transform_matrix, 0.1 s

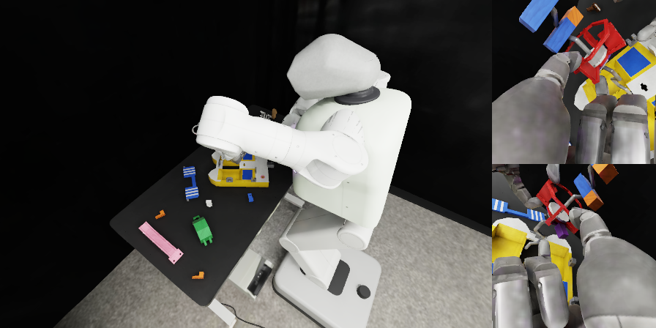R 382 -45 215, 73 68 7, 12 -24 96, 43, tips -50 -70 199, -48 -125 200, -24 -79 96, -4 -83 91, 16 -88 80. L 434 19 224, 20 -95 -25, -14 22 -96, 30, tips -45 75 197, -45 115 198, -25 76 100, -5 79 94, 14 83 85. Camera -22 656 935, 36 -57 -74, -84 -54 0
right matrix: -0.670 0.119 0.733 0.382 0.698 -0.236 0.676 -0.045 0.254 0.964 0.075 0.215; gripper: 0.043; thumb: -0.050 -0.070 0.199; index: -0.048 -0.125 0.200; middle: -0.024 -0.079 0.096; ring: -0.004 -0.083 0.091; little: 0.016 -0.088 0.080
left matrix: -0.970 -0.139 0.201 0.434 -0.228 0.223 -0.948 0.019 0.087 -0.965 -0.248 0.224; gripper: 0.030; thumb: -0.045 0.075 0.197; index: -0.045 0.115 0.198; middle: -0.025 0.076 0.100; ring: -0.005 0.079 0.094; little: 0.014 0.083 0.085

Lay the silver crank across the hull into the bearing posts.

right matrix: -0.669 0.120 0.733 0.387 0.699 -0.234 0.676 -0.041 0.253 0.965 0.073 0.216; gripper: 0.042
left matrix: -0.970 -0.139 0.199 0.434 -0.227 0.223 -0.948 0.019 0.087 -0.965 -0.248 0.224; gripper: 0.015; index: -0.045 0.115 0.197
